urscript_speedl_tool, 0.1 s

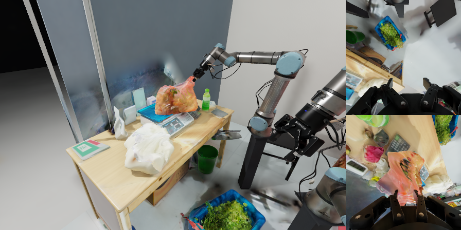R 157 371 1247, -64 75 -17, 18 -7 -98, 49. L 351 361 416, -46 89 1, 1 1 -100, 88. Camera 706, 0 48 88, 100 0 0

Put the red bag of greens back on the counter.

speedl(in_tool([-0.001, 0.001, 0.011, 0.00, 0.00, 0.00]), a=5) # right
rq_move(116) # right
speedl(in_tool([0.000, 0.000, 0.000, 0.00, 0.00, 0.00]), a=5) # left
rq_move(0) # left
